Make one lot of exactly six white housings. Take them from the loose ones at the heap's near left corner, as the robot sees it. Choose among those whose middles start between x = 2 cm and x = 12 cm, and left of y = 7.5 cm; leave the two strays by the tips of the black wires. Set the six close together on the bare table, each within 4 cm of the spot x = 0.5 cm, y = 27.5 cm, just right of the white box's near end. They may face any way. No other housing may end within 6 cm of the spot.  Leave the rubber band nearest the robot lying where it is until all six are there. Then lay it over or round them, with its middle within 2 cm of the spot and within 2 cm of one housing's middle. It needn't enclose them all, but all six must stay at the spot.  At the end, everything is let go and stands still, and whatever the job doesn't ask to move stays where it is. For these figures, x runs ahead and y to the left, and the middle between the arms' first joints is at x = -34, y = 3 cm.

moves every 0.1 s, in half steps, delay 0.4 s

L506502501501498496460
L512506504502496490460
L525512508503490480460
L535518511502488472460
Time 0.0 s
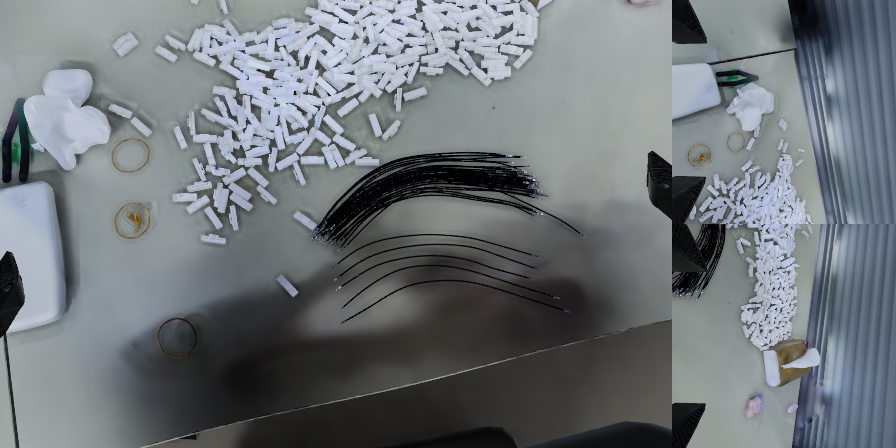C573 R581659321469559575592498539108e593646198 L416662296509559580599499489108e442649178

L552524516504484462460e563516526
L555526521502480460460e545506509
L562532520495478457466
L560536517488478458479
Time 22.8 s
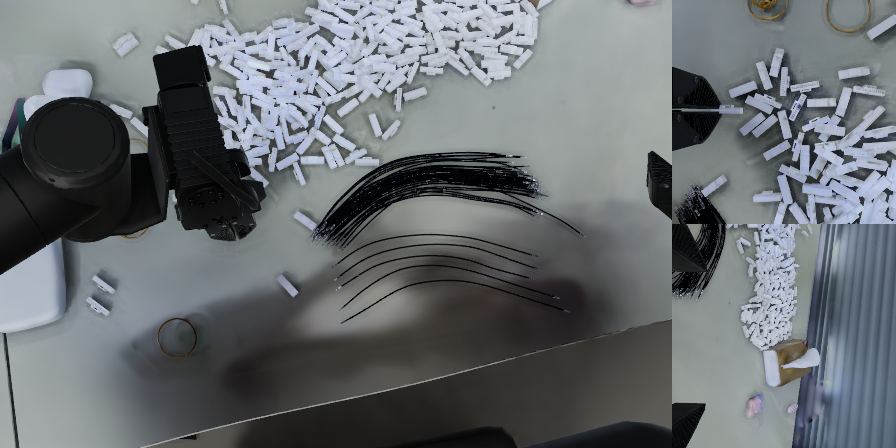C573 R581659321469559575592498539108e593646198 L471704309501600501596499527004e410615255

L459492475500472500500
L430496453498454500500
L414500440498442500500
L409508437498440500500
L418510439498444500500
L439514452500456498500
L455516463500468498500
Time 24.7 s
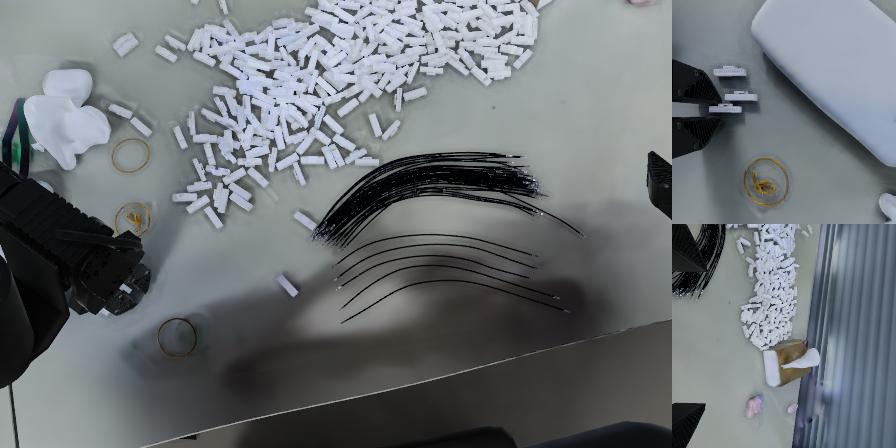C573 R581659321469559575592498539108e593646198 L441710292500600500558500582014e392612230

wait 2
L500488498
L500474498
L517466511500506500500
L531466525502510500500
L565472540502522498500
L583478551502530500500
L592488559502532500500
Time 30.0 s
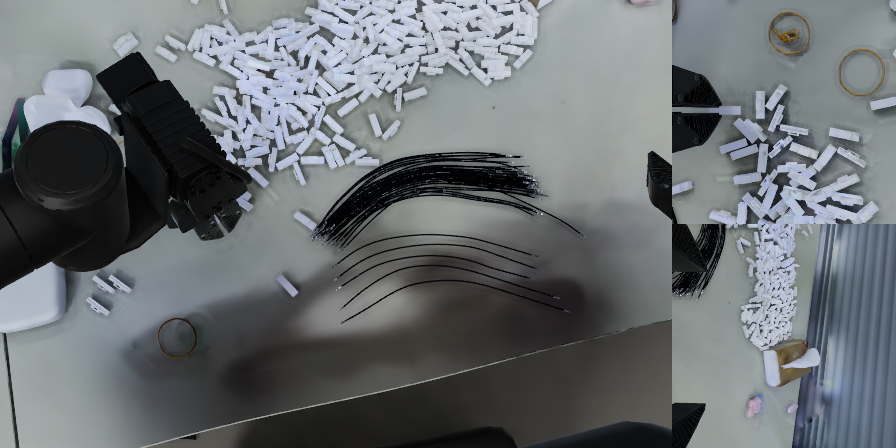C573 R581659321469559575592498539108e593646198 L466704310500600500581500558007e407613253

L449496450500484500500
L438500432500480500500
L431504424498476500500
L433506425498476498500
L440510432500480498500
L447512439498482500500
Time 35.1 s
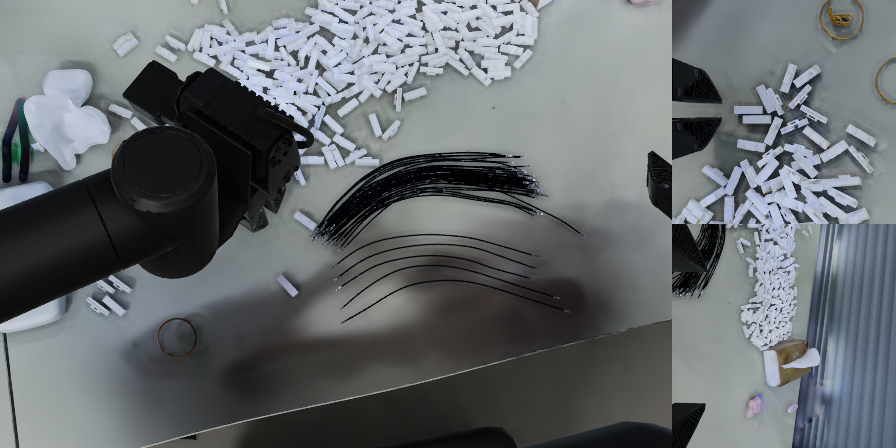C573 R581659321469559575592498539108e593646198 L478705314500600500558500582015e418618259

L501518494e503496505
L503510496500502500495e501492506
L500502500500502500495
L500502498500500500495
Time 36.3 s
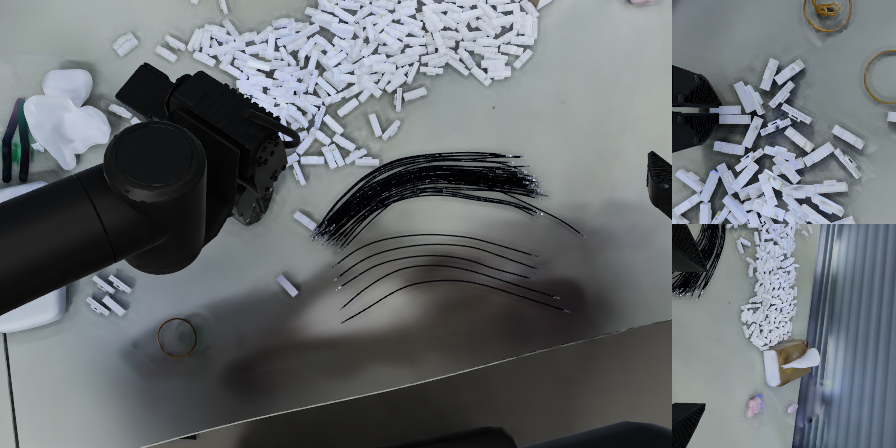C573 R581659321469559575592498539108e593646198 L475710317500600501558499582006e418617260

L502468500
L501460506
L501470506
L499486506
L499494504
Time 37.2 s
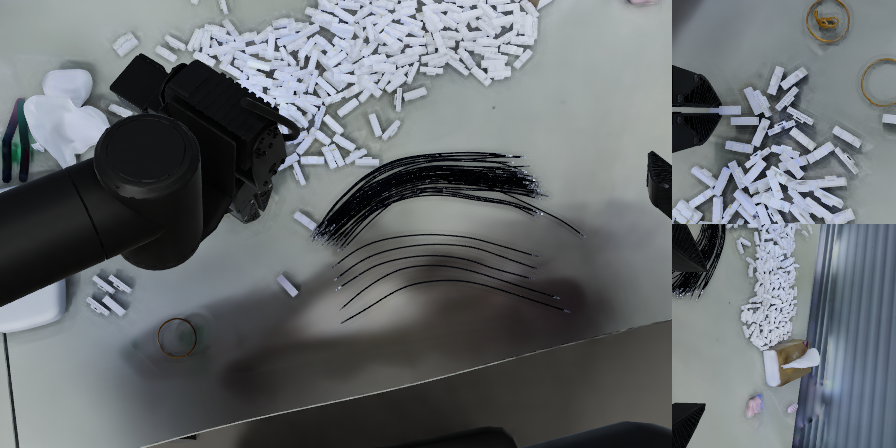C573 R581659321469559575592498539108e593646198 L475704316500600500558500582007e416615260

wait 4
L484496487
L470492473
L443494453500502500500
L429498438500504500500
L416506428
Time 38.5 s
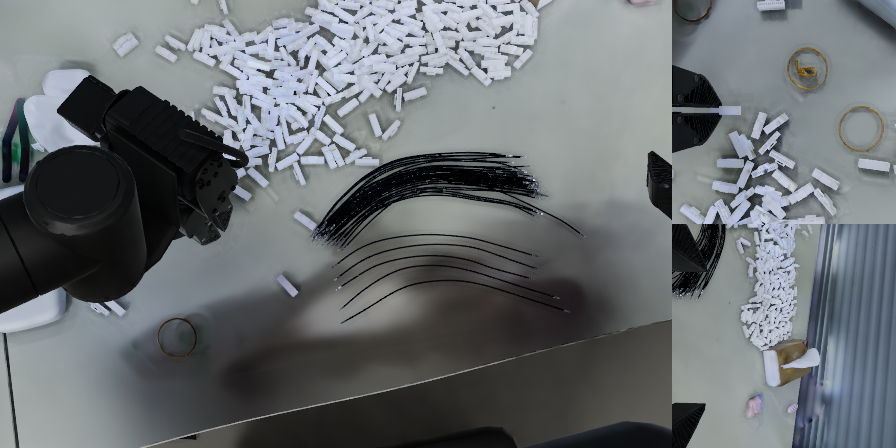C573 R581659321469559575592498539108e593646198 L463702307500600501558499581007e404612251

L467518465
L485518477
L492518485
L499522492
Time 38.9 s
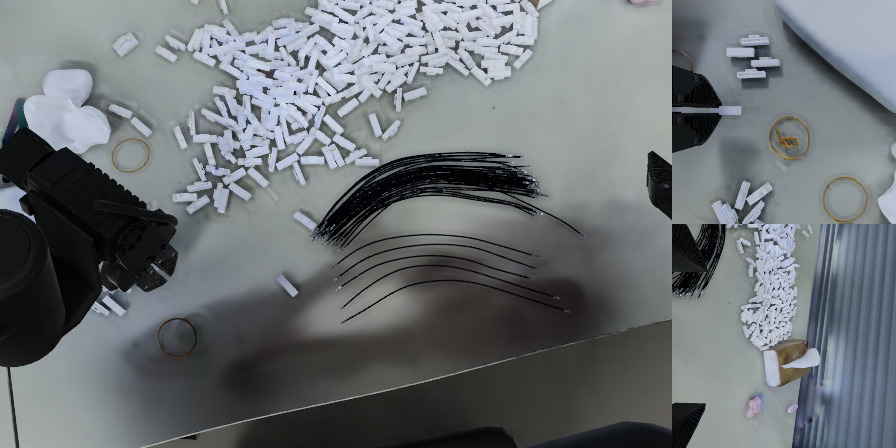C573 R581659321469559575592498539108e593646198 L449704296500600501560499580007e394608239

L499530494
L501524494498502500514
L503514492498502500509
L503506496500500500506
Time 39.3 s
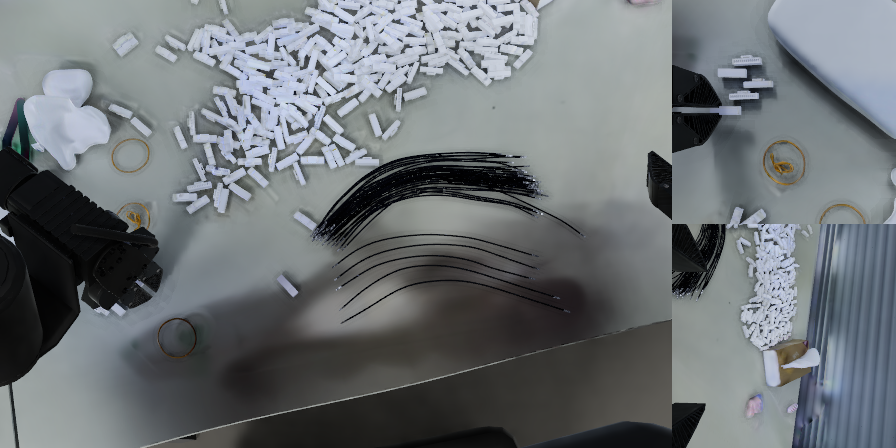C573 R581659321469559575592498539108e593646198 L445706293500600501560499580007e392607235

L503506494
L503504494
L503504494
L503502496
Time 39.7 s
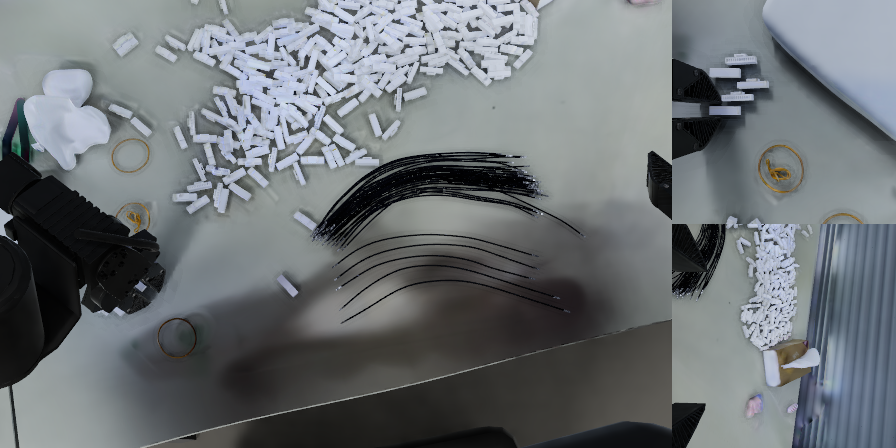C573 R581659321469559575592498539108e593646198 L445709293500600501561500580015e392608236

hold
hold
hold
hold
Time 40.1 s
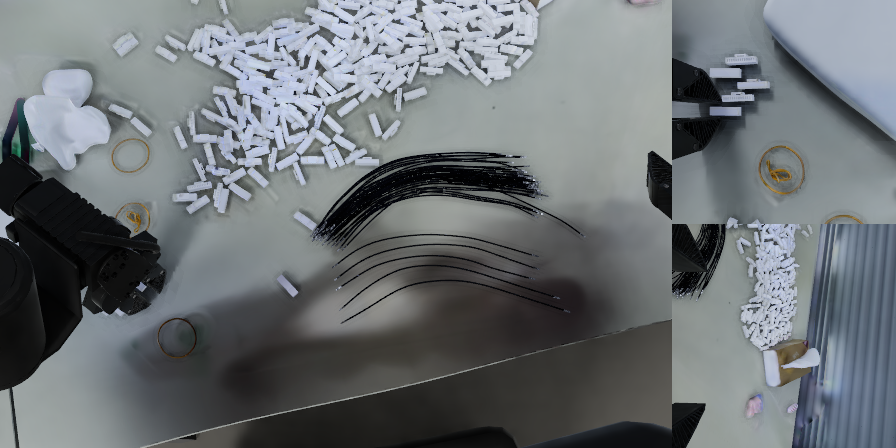C573 R581659321469559575592498539108e593646198 L445710292500600501561499580015e392608236

L500488498
L500474498
L504468511500512500500
L512468526502524500500
L525474544504548501500
L538478554504566501500
L543482561502578502500
L546486568502584502500
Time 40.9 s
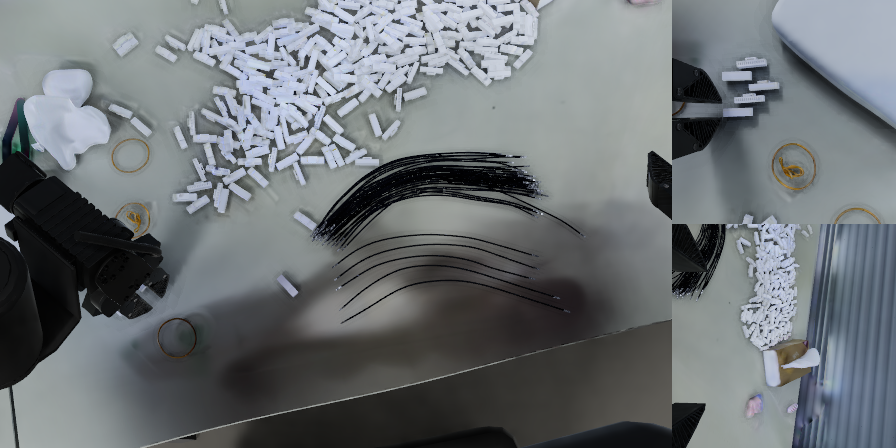C573 R581659321469559575592498539108e593646198 L447707291501600499566500575015e392607237

L544492568504580501500
L539496563504574501500e569500576
L527504547502552502500e560506554
L524508538502534500500
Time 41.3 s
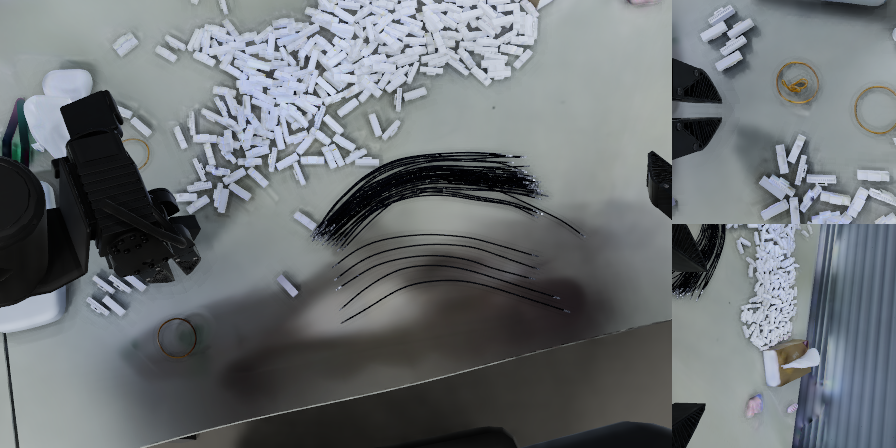C573 R581659321469559575592498539108e593646198 L456704299501600499594499534015e398606248

L509506522502516500500
L500496512
L495496507
L495496507
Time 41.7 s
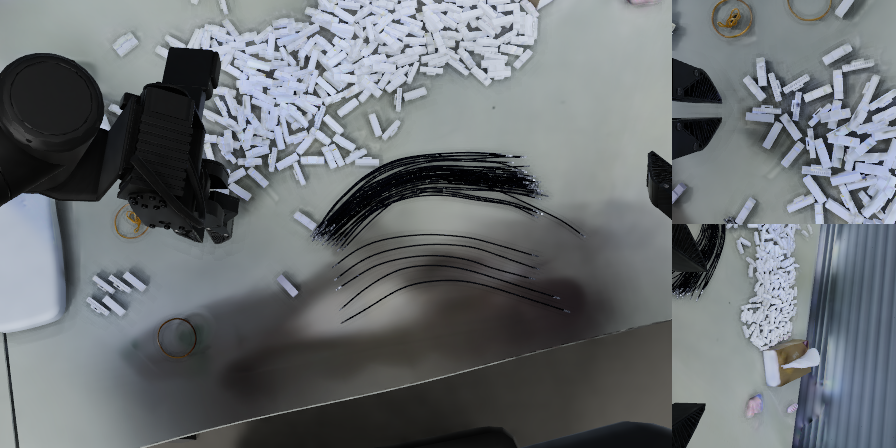C573 R581659321469559575592498539108e593646198 L464705309501600500599499488015e410605261

L495496507
L495496507
L497496506
L497496504
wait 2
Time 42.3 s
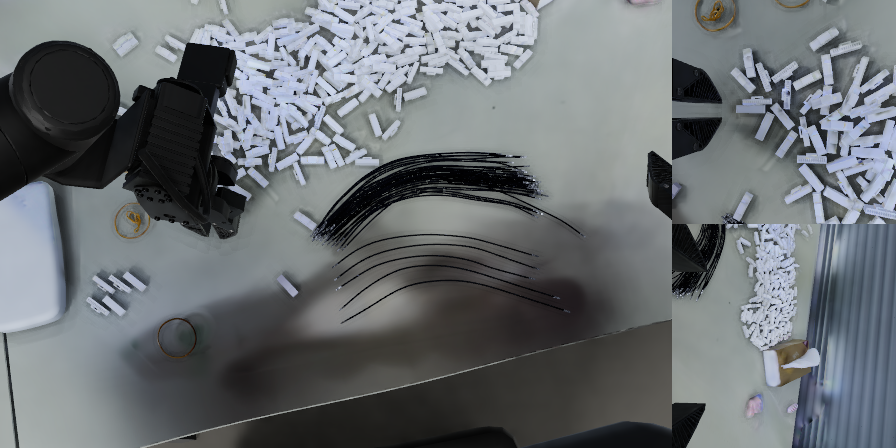C573 R581659321469559575592498539108e593646198 L465705310501600500599499484015e413605263

hold
hold
L503506509
L506514515
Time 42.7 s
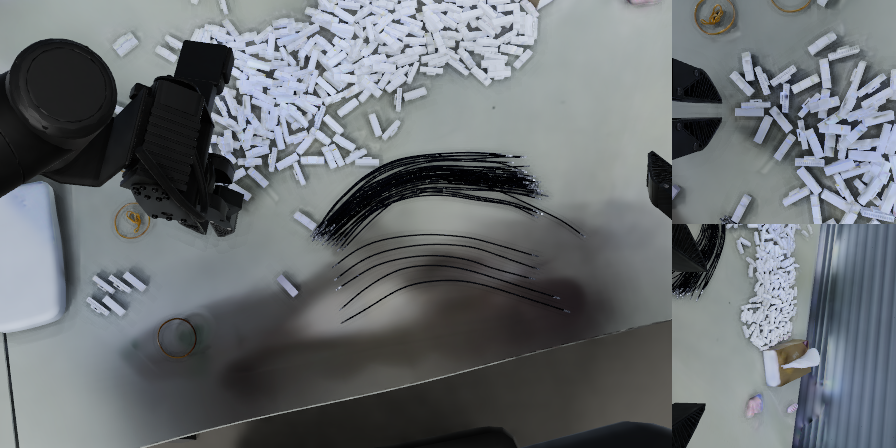C573 R581659321469559575592498539108e593646198 L464705311501600500599499484015e413605263

L508520513
L505524505
L503522496
L501518494
L502512498
L504508503
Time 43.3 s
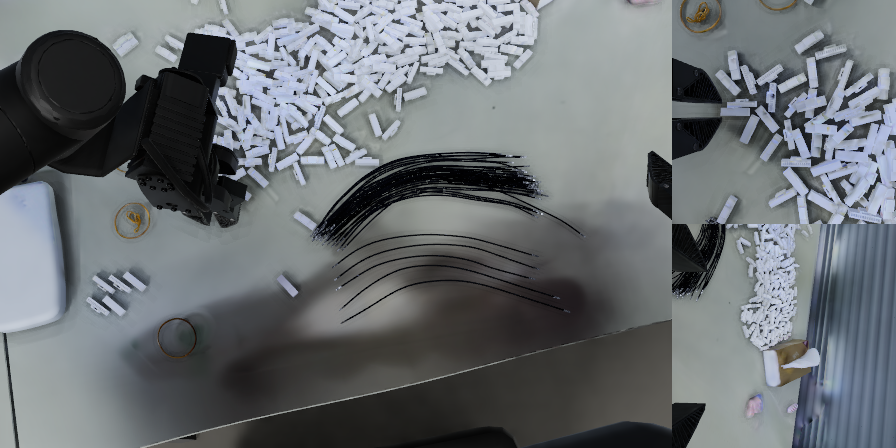C573 R581659321469559575592498539108e593646198 L465707314501600501599499484015e415606265

L504506501498500500495
L502504498498500500495
L501504496498500500495
L503502496500502500495
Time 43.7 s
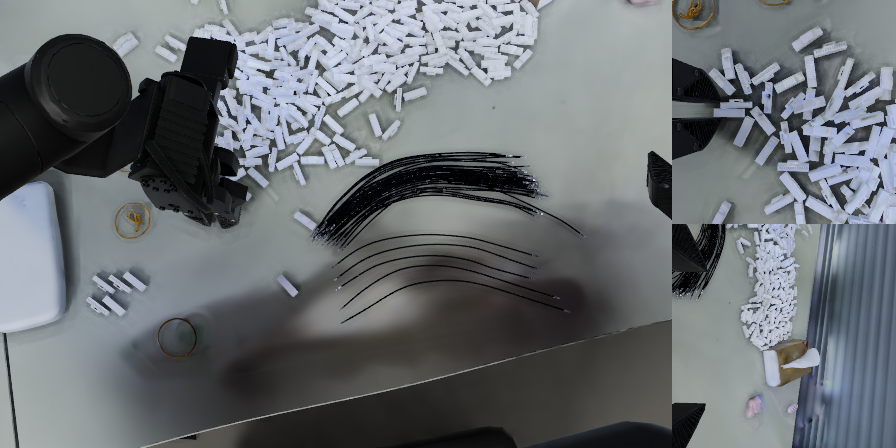C573 R581659321469559575592498539108e593646198 L465709314501600501599499485015e416607265

L503502496500502500495
L503502496500500500495
L500502498500500500495
L500502498500500500495
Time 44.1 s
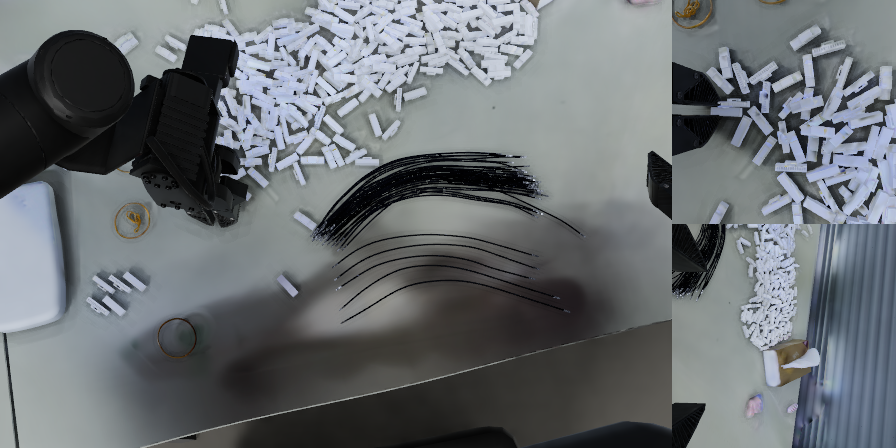C573 R581659321469559575592498539108e593646198 L465710315501600500599499485009e417607266

L500502498500500500495
L500492498500500500507
L498482498
L500468502
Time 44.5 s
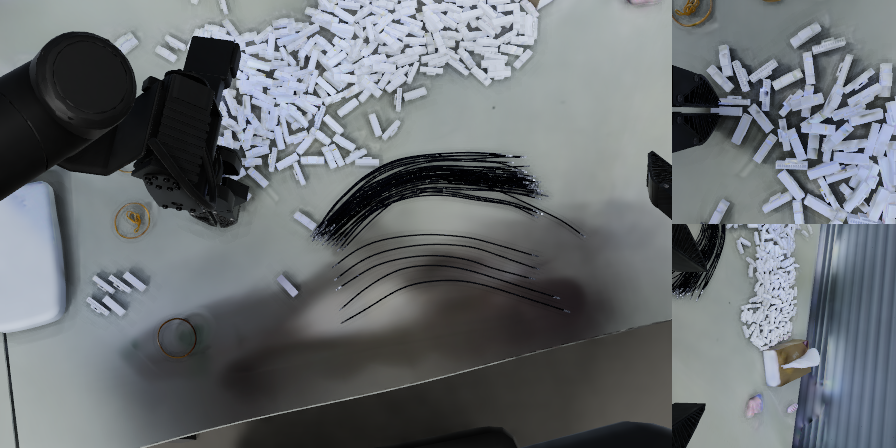C573 R581659321469559575592498539108e593646198 L465710315501600501599499484006e417607265

L499460506
L501472508
L499488506
L502496502
L502496502
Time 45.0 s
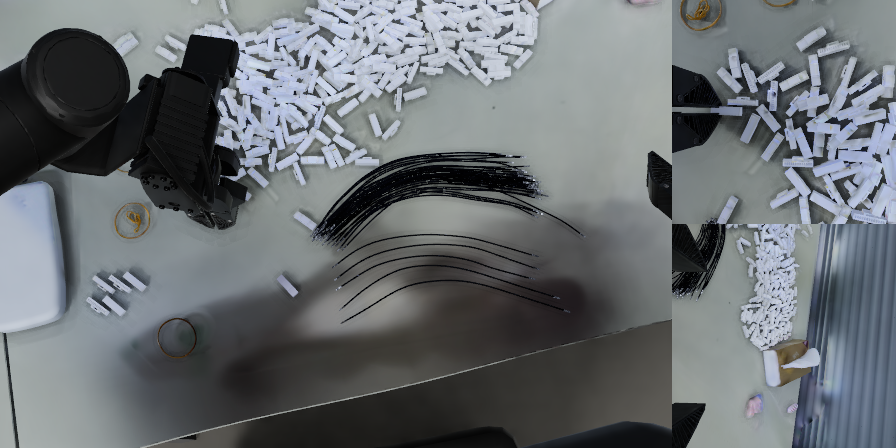C573 R581659321469559575592498539108e593646198 L465706313501600500599499484007e416606265

L501498504
L499498504
L499498504
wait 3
L492496489500488500500
L485492477500474500500
L469498451498454500500
L462500433498440500500
L454504420498430500500
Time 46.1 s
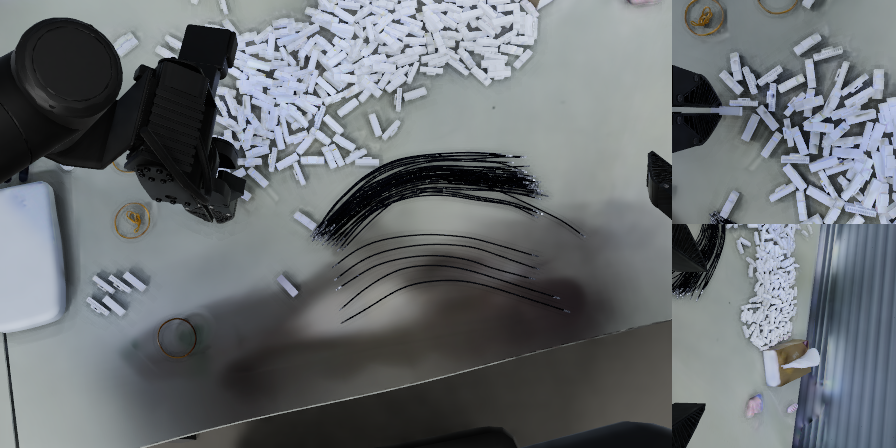C573 R581659321469559575592498539108e593646198 L465704314501600501599499486007e414605264

L456506416498426498500
L458508417496430497500
L462510421496434499500
L470510435498446500500
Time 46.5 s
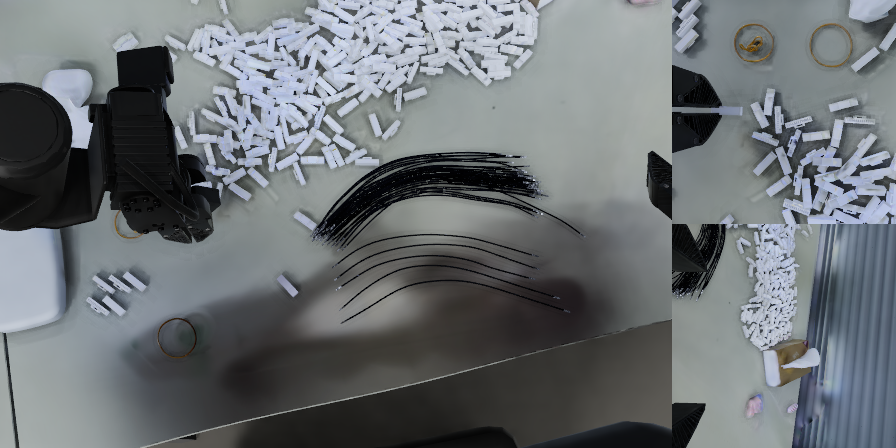C573 R581659321469559575592498539108e593646198 L458702306500600502597500522007e403606253

L475514441498454498500
L484514459498468498500
L489514468498478500500
L497512483498488500500
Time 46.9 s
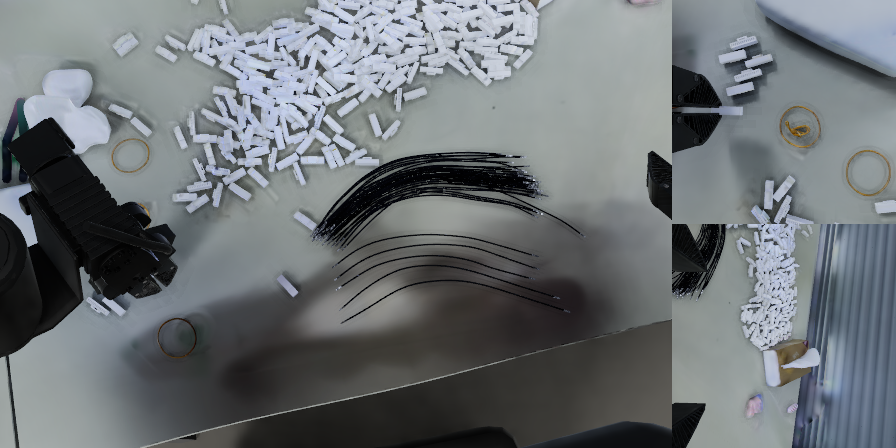C573 R581659321469559575592498539108e593646198 L449703293499600501575499566007e392608236

L498514488498494500500
L499522494
L501528494
L501522492498500500514
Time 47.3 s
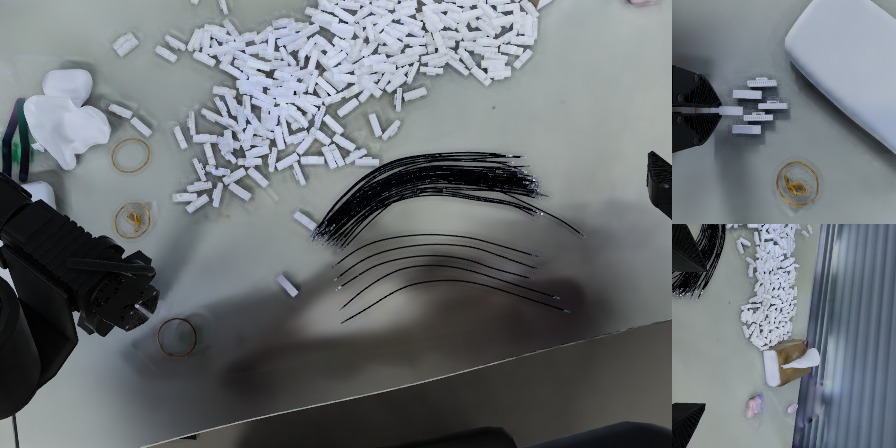C573 R581659321469559575592498539108e593646198 L445705286500600501559499581007e390608230

L503514492498500500509
L503508494498500500506
L503506492
L501504492
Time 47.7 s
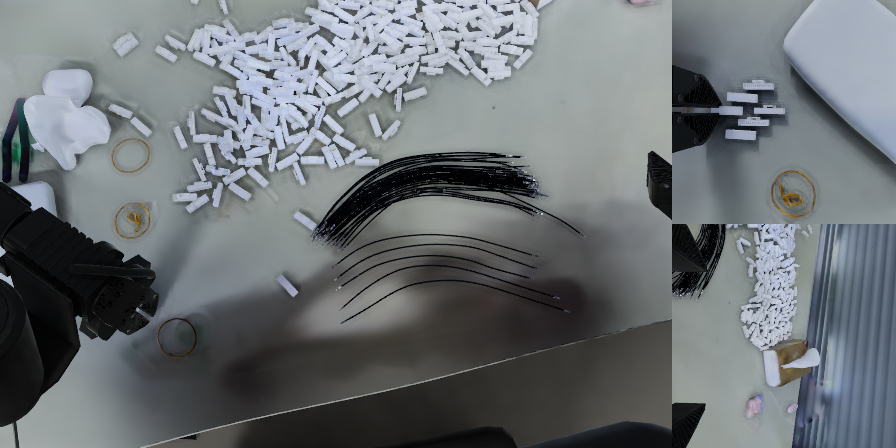C573 R581659321469559575592498539108e593646198 L445709286500600501557499582008e390610230

L501504492
L501504492
L501502494
hold
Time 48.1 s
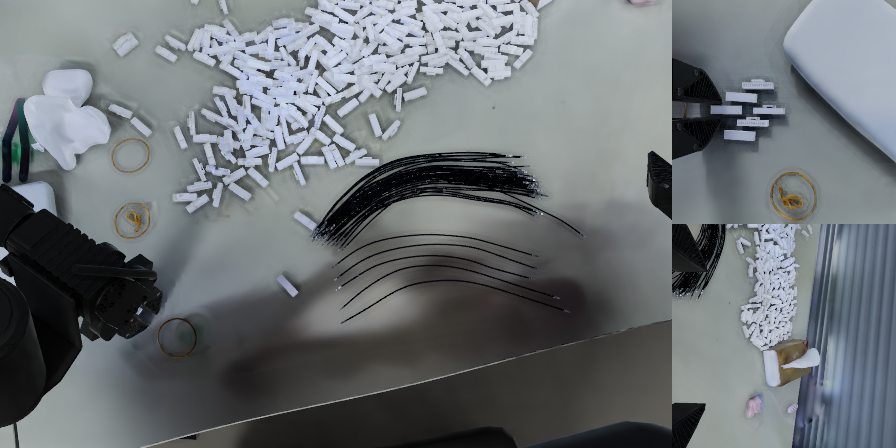C573 R581659321469559575592498539108e593646198 L445709286500600501557499582015e391610230

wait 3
L500488500
L500474500
L507468493
L516470488
L529480472
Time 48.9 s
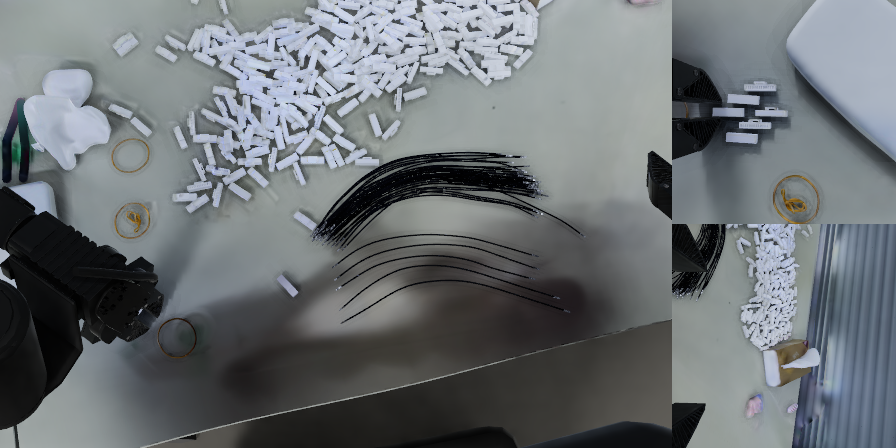C573 R581659321469559575592498539108e593646198 L445710285500600500557500582015e391610230

L535488459
L533500457
L528506466
L515506482
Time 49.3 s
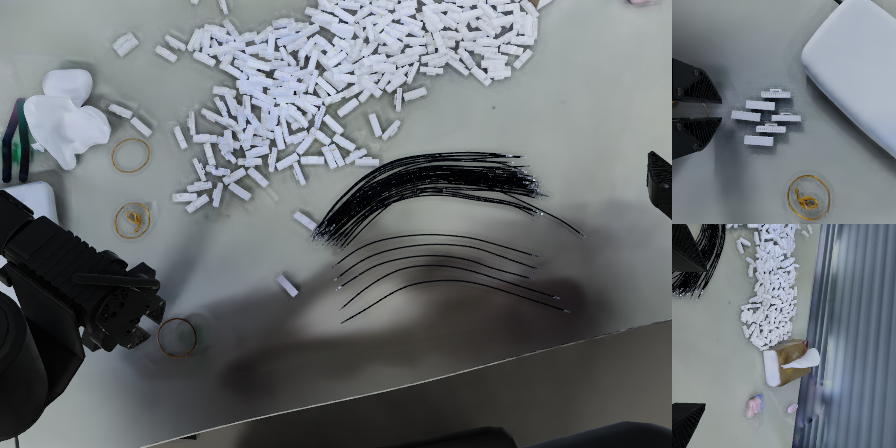C573 R581659321469559575592498539108e593646198 L447705282500600500557500582015e390609228

L507502493
hold
hold
hold
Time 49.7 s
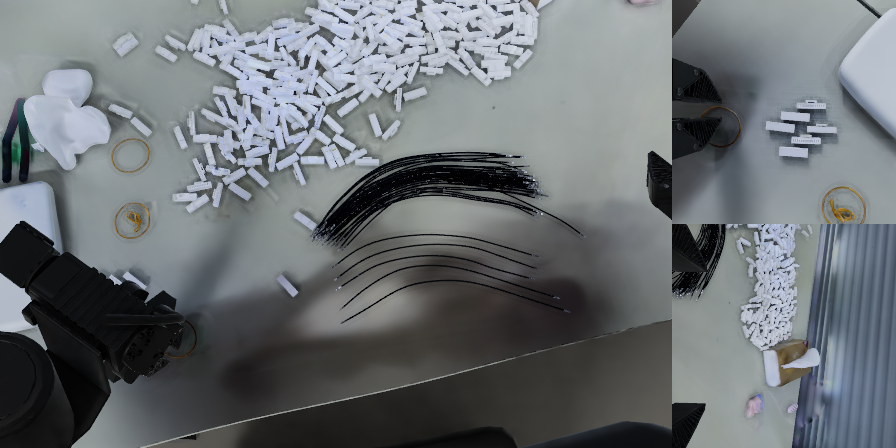C573 R581659321469559575592498539108e593646198 L453705275500600500557500582015e390611227

hold
L493506507
L486516510
L488522510
L493522505
L500520500
L501516496
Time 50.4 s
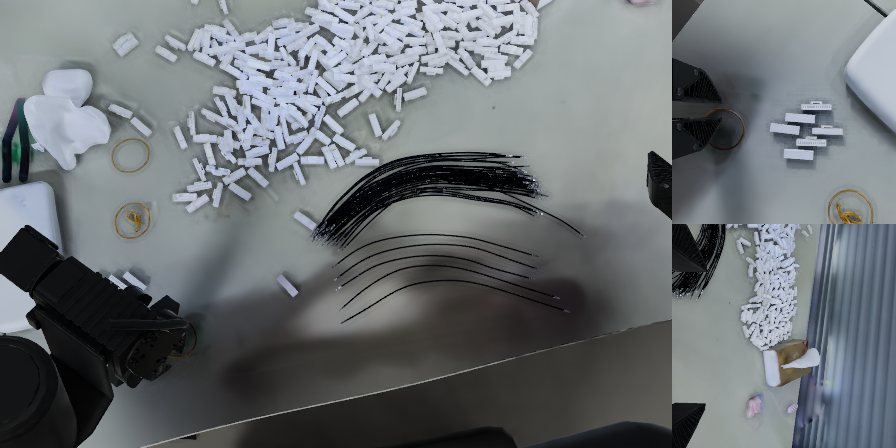C573 R581659321469559575592498539108e593646198 L453706275500600500557500582015e390611227

L500510498500500500495
L500504498500500500495
L500504500500500500495
L500504500500500500495
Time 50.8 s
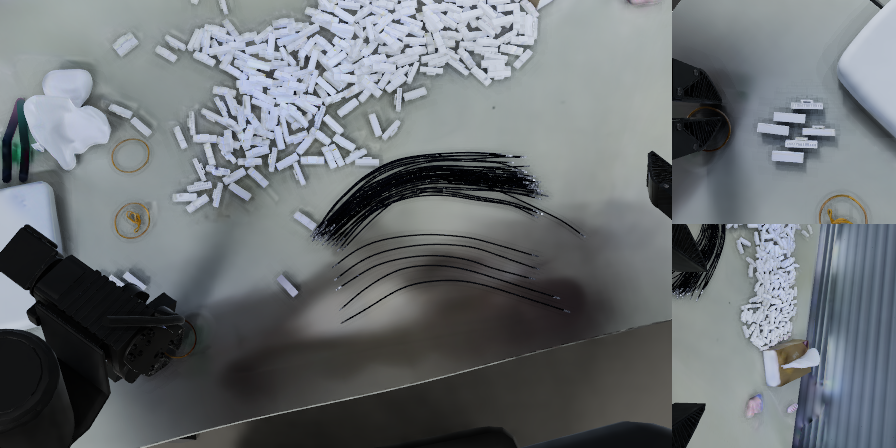C573 R581659321469559575592498539108e593646198 L451709276500600500557500582015e391612228

L502504500500500500495
L502504500500500498495
L502504500502500498495
L500504500
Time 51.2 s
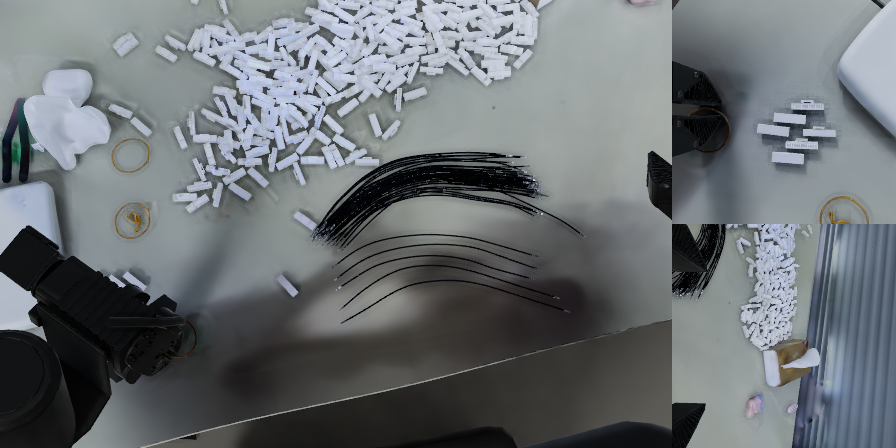C573 R581659321469559575592498539108e593646198 L451710276500600500557500582011e391612228

L500504498
L498504498
L498504498
L498494498500500500507
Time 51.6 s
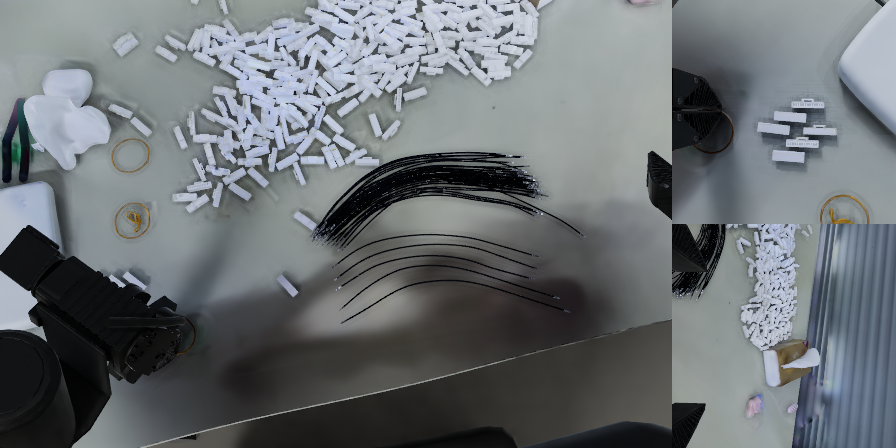C573 R581659321469559575592498539108e593646198 L452710276500600501557499582003e391612227

L498482498
L500468498
L499456504
L499470506
L497486508
L497496504
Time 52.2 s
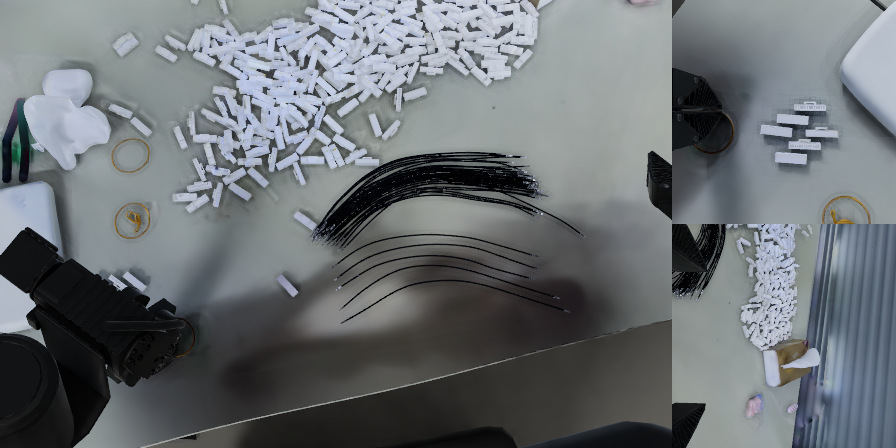C573 R581659321469559575592498539108e593646198 L452708275500600500557500582003e390611227

L497496504
L497496504
L497496504
L500496502
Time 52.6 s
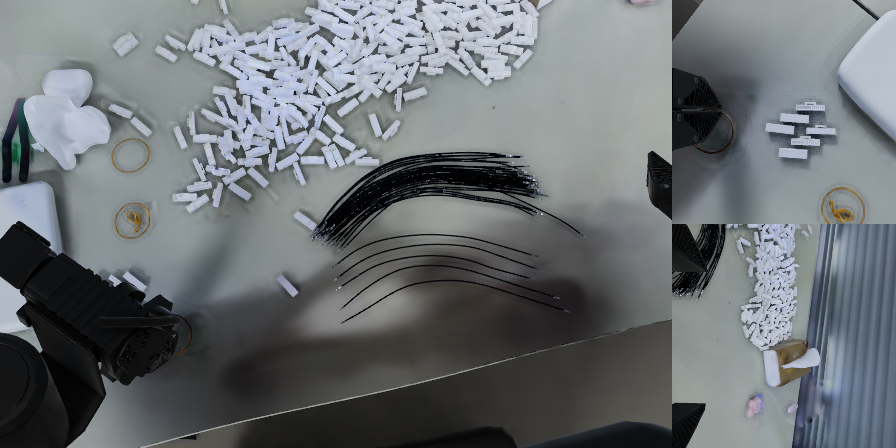C573 R581659321469559575592498539108e593646198 L452704275500600501557499582003e390610227

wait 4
L482498509
L466494521
L444496536
L435500542
L437508539
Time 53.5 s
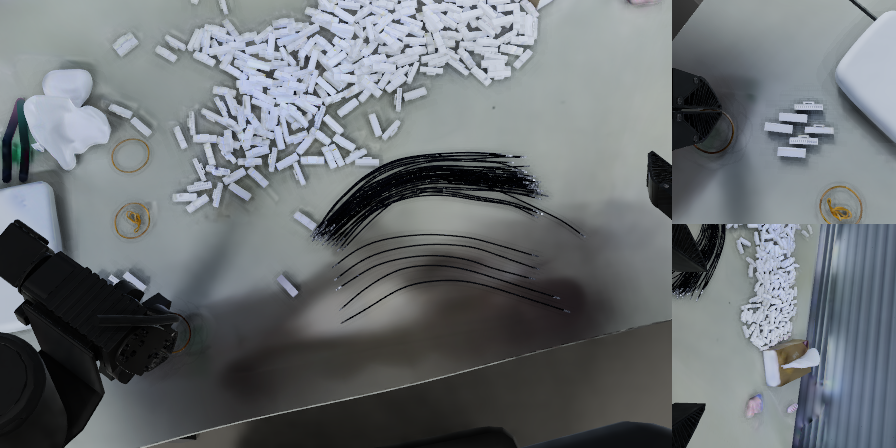C573 R581659321469559575592498539108e593646198 L451703275500600501558499582003e389609226

L448510532
L469514517
L482514511
L495516505
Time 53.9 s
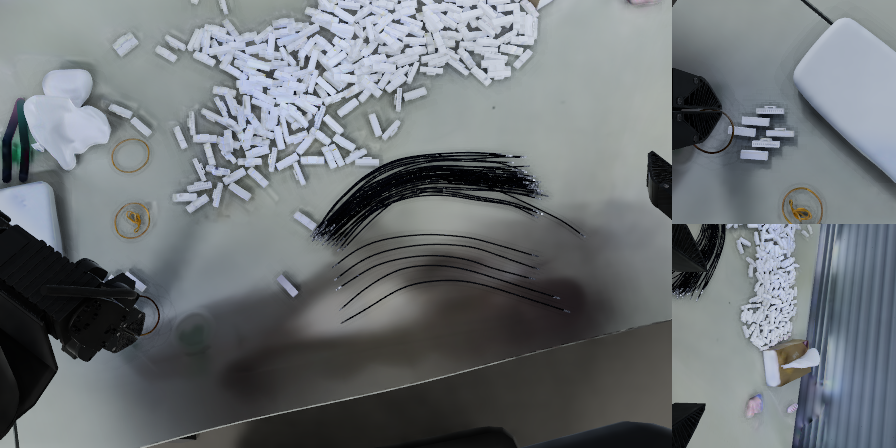C573 R581659321469559575592498539108e593646198 L441703281500600500558499582003e387605225

L502520500
L503516496498502500514
L503512494498502500510
L501506496498500500508
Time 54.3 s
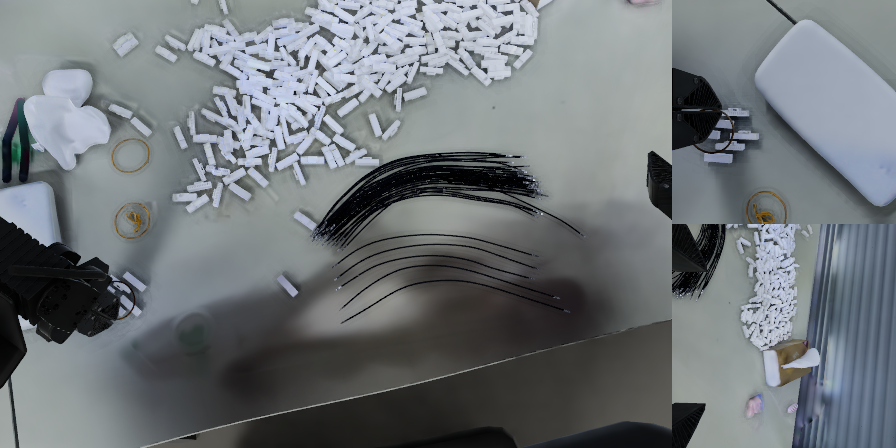C573 R581659321469559575592498539108e593646198 L435705285500600501557499582003e387604224

L503504496
L503504496
L503504496
L501504496
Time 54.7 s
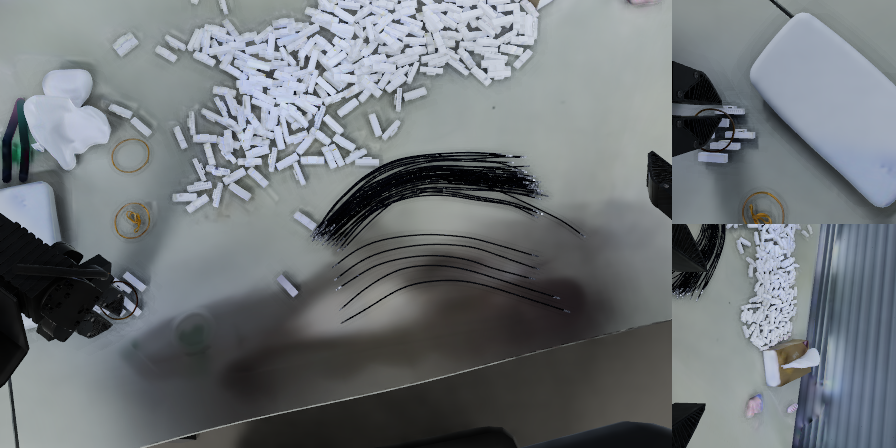C573 R581659321469559575592498539108e593646198 L435707286500600501557499582012e387605225

L500504498
hold
hold
hold
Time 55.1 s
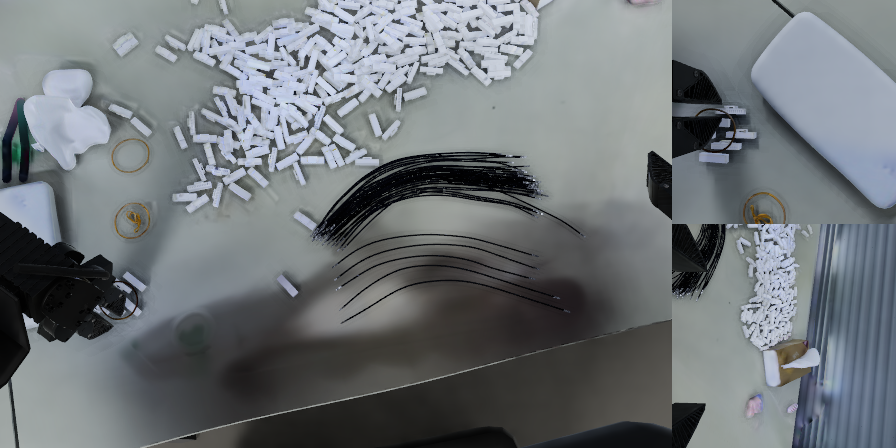C573 R581659321469559575592498539108e593646198 L435707285500600501557500582013e387605225

L500486500
L500472500
L518444503502500500540
L536424506504500501540
L545416507502500498540
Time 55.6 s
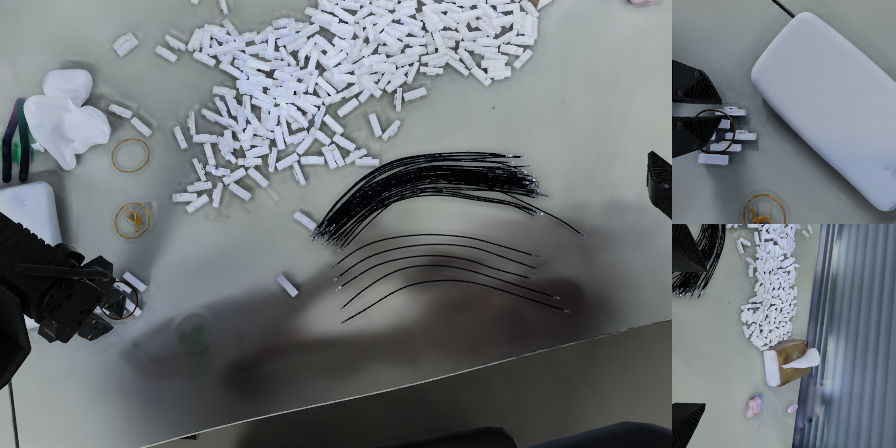C573 R581659321469559575592498539108e593646198 L436708285500600500557500582013e387605225

L537418508502500498540
L525434510504500501540
L519450507504502501540
L509474505502500500532
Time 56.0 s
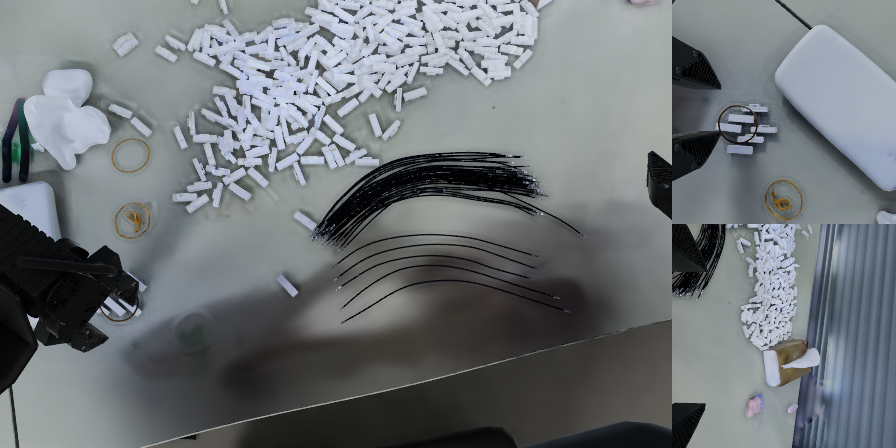C573 R581659321469559575592498539108e593646198 L440697284500600499557501582046e386603225

L503488507502500498520
L499496504500500500509
L499496506
L499496506
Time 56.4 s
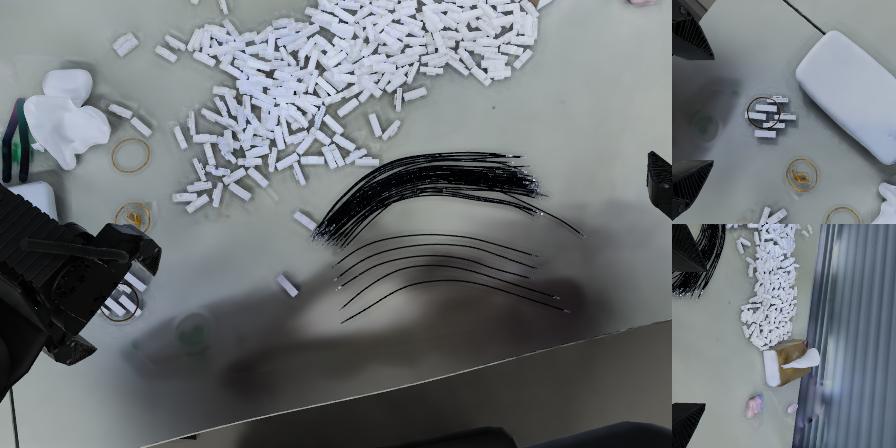C573 R581659321469559575592498539108e593646198 L445686284500600500557500582094e386601226

L499496506
L497496504
hold
hold
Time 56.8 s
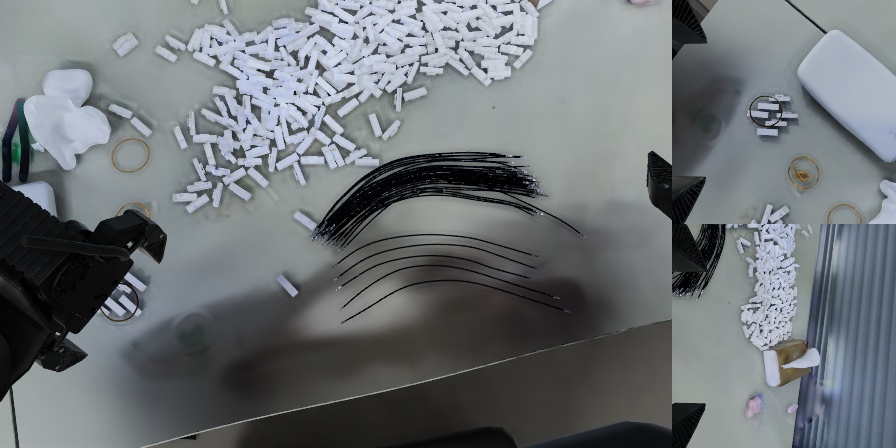C573 R581659321469559575592498539108e593646198 L445686284500600500558500582108e386601227

hold
hold
hold
hold
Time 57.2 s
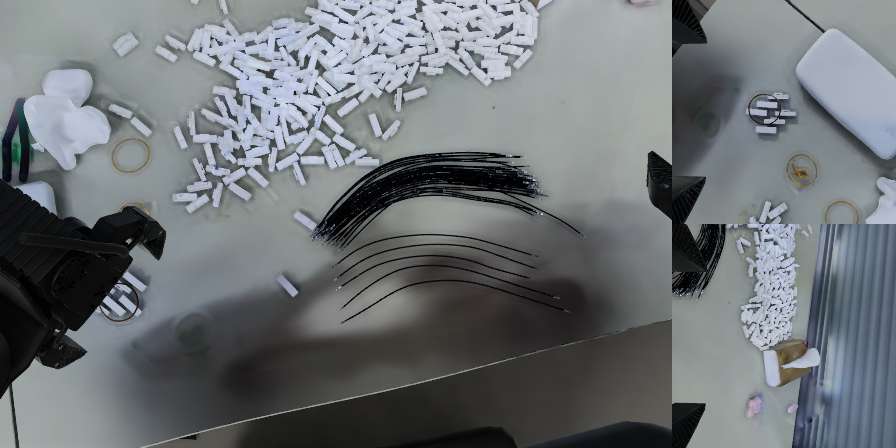C573 R581659321469559575592498539108e593646198 L445685285500600500558500582108e386601227

hold
hold
hold
hold
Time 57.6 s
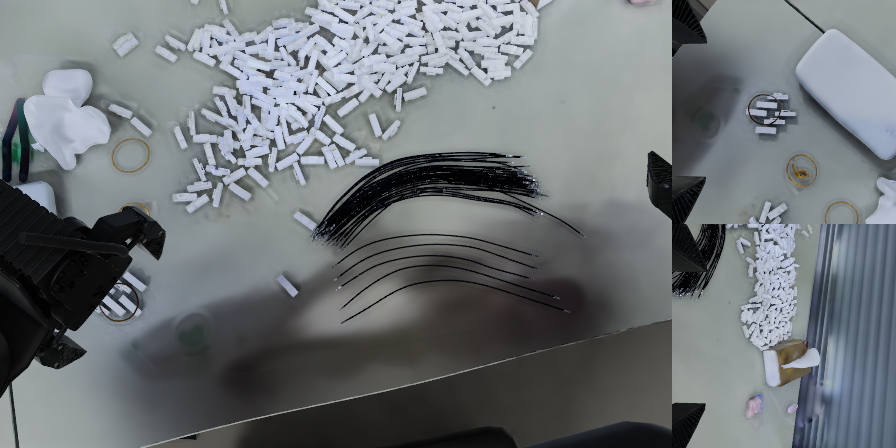C573 R581659321469559575592498539108e593646198 L445685285500600500558500582108e386601227

hold
hold
hold
hold
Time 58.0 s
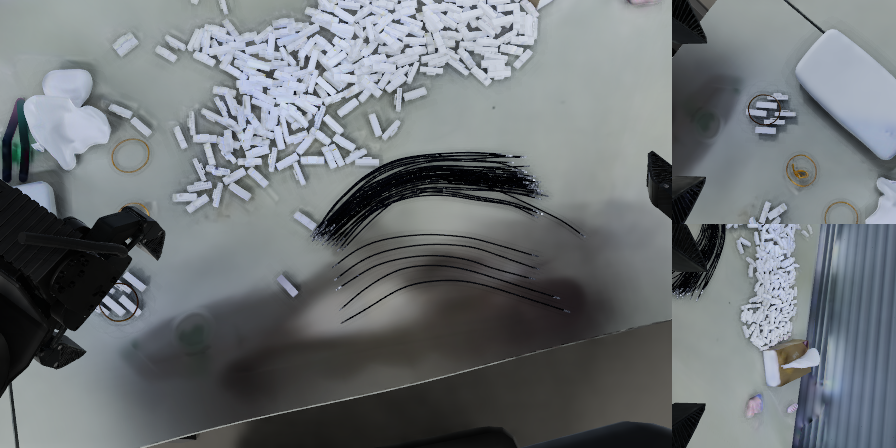C573 R581659321469559575592498539108e593646198 L445685285500600500558500582108e386601227

done
